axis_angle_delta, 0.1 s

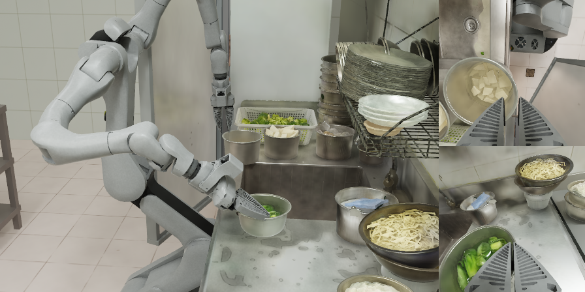R 521 -457 168, 78 17 -60, 7 -98 -19, 2. L 335 383 141, 6 15 -99, -100 -7 -7, 27. Camera 528 -1768 851, -9 93 -34, 99 10 0

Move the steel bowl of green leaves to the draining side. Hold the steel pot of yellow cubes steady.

right position: -3.4 -5.8 -2.6; rotation: 0.00 0.11 -0.99 4.5; gripper: 0.0
left rotation: -0.87 0.18 -0.46 0.1; gripper: 3.0
